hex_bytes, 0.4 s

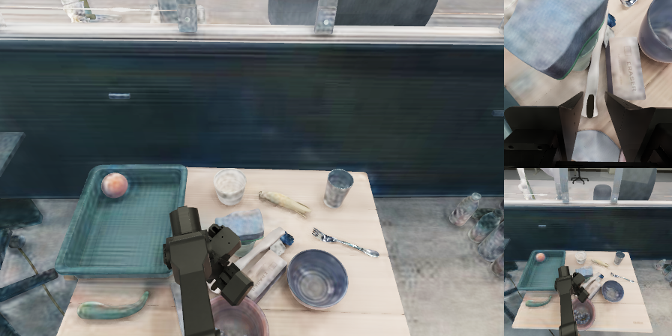R -44 756 367, 32 87 36, 73 2 -69, 32. Camera 828, 2 74 67, 100 -2 0

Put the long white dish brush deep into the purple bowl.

82080D8598108107B59D0
